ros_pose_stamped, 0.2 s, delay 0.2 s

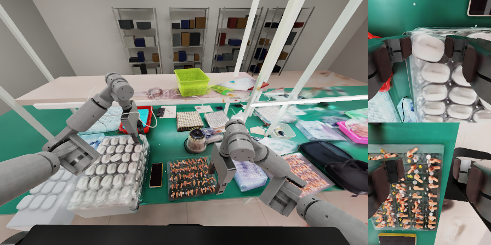R 368 -175 86, 0 0 -100, -99 -14 0, 101. L 624 310 185, 16 3 -99, -99 -6 -16, 65. Base. Camera 60 -1 818, 76 1 -65, 1 -100 0
right_pose: {position: {x: 0.3678, y: -0.1754, z: 0.0864}, orientation: {x: 0.754, y: -0.657, z: -0.001, w: 0.002}}
right_gripper: {position: 0.1010}
left_pose: {position: {x: 0.6240, y: 0.3102, z: 0.1847}, orientation: {x: -0.728, y: 0.681, z: -0.049, w: 0.064}}
left_gripper: {position: 0.0650}
base: {forward: 0.0000, left: 0.0000, turn_left: 0.000}

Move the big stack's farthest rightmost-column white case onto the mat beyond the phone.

right_pose: {position: {x: 0.3679, y: -0.1756, z: 0.0864}, orientation: {x: 0.754, y: -0.657, z: -0.001, w: 0.002}}
left_pose: {position: {x: 0.6240, y: 0.2946, z: 0.2163}, orientation: {x: -0.728, y: 0.681, z: -0.049, w: 0.063}}
left_gripper: {position: 0.0646}
